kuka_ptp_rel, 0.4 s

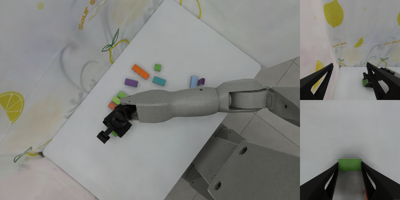R joints -20 -8 47 79 24 -35 56, 485 179 24, 2 57 -82, 100 -6 -1, 57. L joints -39 5 28 -154 23 34 9, 353 332 433, 99 0 -11, 0 -100 0, 89. Camera 406 17 839, 4 -6 -100, -79 -61 0

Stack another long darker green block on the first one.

R: PTP_REL {A1 -1.40, A2 -4.62, A3 -1.82, A4 5.35, A5 -1.06, A6 -0.68, A7 5.31}
R: GRIP(16.6)
